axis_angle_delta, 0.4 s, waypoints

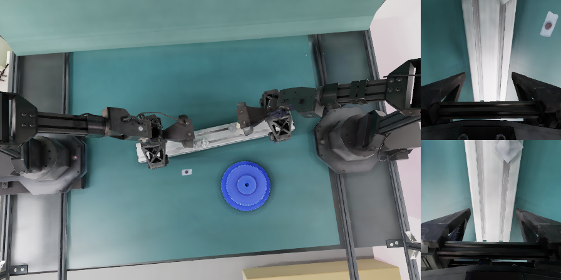R 71 -228 30, -1 0 -100, 99 16 -1, 73. L 21 128 38, 0 -1 -100, -99 -15 0, 73. Camera -172 -28 989, 21 -1 -98, -7 -100 -1

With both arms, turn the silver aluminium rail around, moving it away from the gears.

right position: 0.0 0.1 -0.3; rotation: 0.93 -0.33 0.14 0.7; gripper: 7.4
left position: -0.2 0.7 -1.3; rotation: 0.00 0.05 -1.00 0.5
